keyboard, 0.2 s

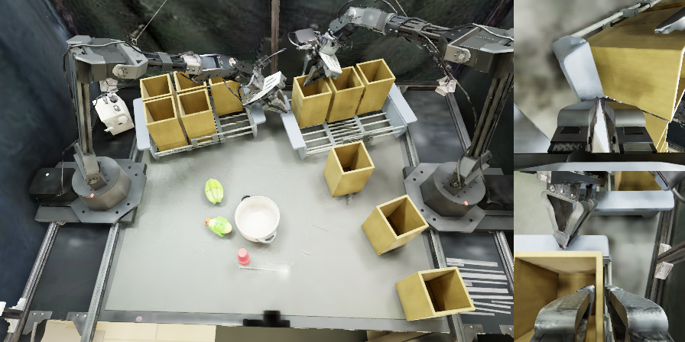R 128 692 695, -51 85 -13, -25 0 97, 10. L 65 738 624, 72 69 -7, 68 -73 -8, 0. Camera 831, -2 87 49, 100 3 0

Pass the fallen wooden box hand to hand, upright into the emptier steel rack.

R> d1 z14 L> a1 f1
